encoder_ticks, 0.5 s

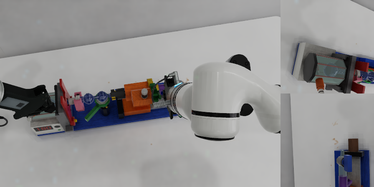R joints 62 105 48 93 -148 88 169, 412 -54 160, 49 1 -87, -87 -2 -49, 14. L joints -47 -66 -50 -64 69 -65 -24, 411 202 183, 13 -48 -87, 23 -83 50, 0. Camera 110 55 785, 45 -7 -89, -15 -99 0
2754,3243,2595,3104,360,3054,3975,14,1510,1301,1478,1317,2831,1306,1774,0

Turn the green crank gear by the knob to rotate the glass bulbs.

2772,3237,2613,3054,376,3024,3944,8,1510,1301,1478,1317,2831,1306,1774,0
